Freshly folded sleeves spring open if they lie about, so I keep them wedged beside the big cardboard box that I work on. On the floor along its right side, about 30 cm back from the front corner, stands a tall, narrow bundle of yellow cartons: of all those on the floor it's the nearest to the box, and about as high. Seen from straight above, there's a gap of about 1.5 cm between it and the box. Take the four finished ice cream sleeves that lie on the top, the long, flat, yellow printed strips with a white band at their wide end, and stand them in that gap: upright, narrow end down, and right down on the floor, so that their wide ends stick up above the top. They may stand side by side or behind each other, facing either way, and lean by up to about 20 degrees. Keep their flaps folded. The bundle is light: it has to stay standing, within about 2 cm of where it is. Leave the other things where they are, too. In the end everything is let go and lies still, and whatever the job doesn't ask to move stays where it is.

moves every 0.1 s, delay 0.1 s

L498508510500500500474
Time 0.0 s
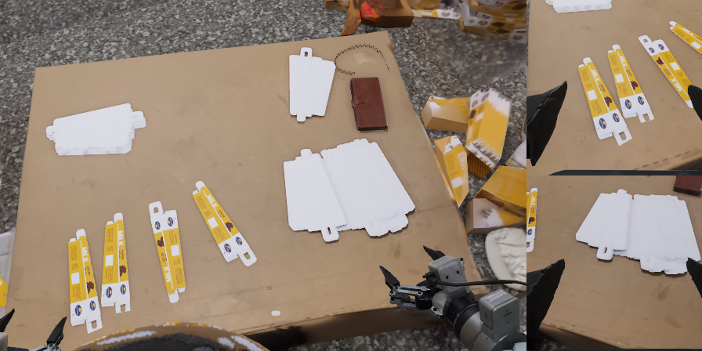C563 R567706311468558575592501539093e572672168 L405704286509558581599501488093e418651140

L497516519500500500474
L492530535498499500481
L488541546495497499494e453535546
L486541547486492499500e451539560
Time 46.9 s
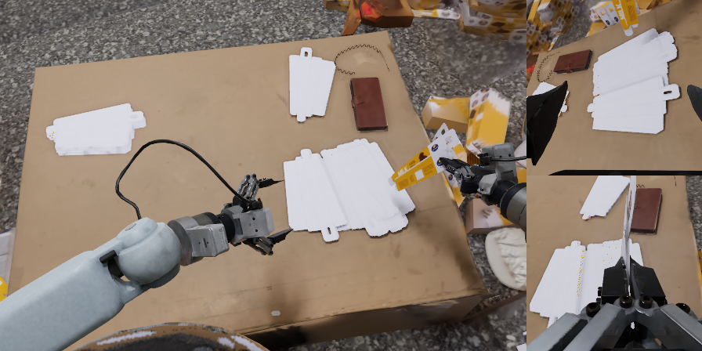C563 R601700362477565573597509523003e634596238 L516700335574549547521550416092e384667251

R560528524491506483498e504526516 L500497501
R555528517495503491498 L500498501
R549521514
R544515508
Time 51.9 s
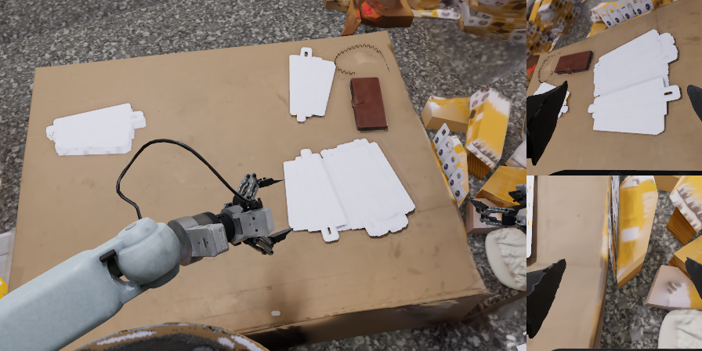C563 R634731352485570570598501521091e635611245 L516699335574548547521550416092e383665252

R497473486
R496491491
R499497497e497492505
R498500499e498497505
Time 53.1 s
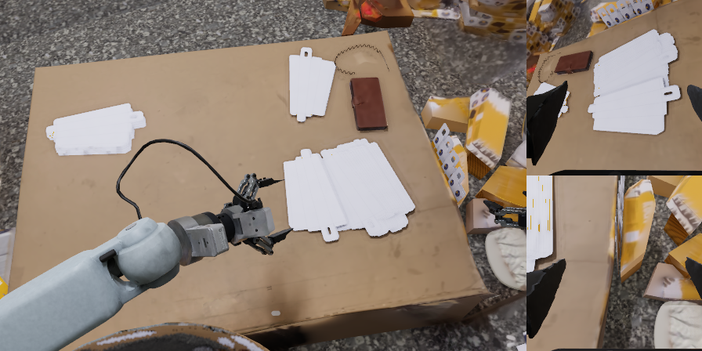C563 R633724349484571569598501522091e633596247 L516699335574548547521550416092e383665252

hold
hold
hold
hold
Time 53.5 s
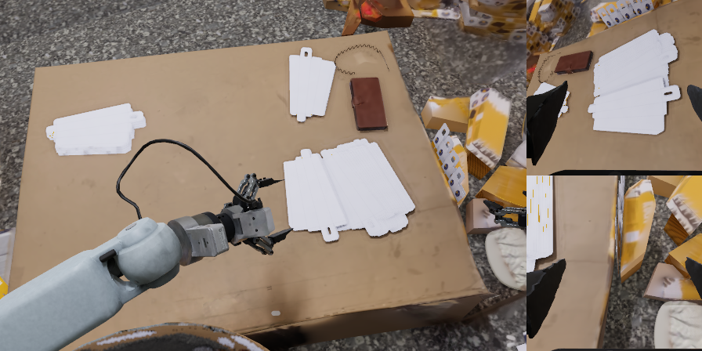C563 R633724349484571569598501522091e633596247 L516699335574548547521550416092e383665252

hold
hold
hold
hold
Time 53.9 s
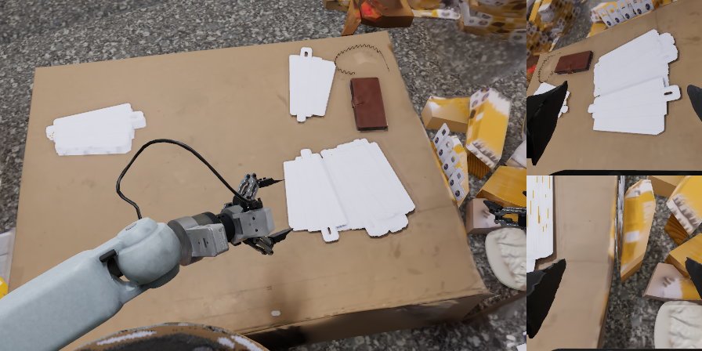C563 R633724349484571569598501522091e633596247 L516699335574548547521550416092e383665252

done
